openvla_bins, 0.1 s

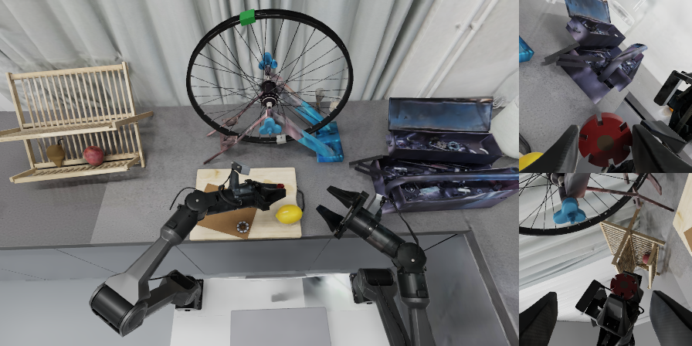R 176 70 703, -74 -55 39, -20 74 65, 69. L 50 47 732, 92 -14 36, 39 26 -89, 36. Camera 904, -2 -51 -86

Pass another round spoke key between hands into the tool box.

116 129 130 116 118 117 179 128 128 129 128 128 128 0
